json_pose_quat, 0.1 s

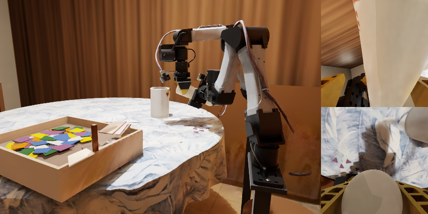R 328 -98 152, -3 -1 -100, 42 -91 0, 55. L 270 -124 156, 57 -82 -3, 30 24 -92, 94. Camera 87 989 326, 30 -93 -22, -95 -30 0
{"right": {"position": [0.328, -0.098, 0.152], "rotation": [0.002, 0.976, 0.216, -0.016], "gripper": 0.055}, "left": {"position": [0.270, -0.124, 0.156], "rotation": [0.332, -0.074, 0.715, -0.611], "gripper": 0.094}}

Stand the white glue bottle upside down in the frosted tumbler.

{"right": {"position": [0.329, -0.099, 0.159], "rotation": [0.003, 0.976, 0.218, -0.012], "gripper": 0.015}, "left": {"position": [0.247, -0.089, 0.133], "rotation": [0.327, -0.076, 0.736, -0.587]}}
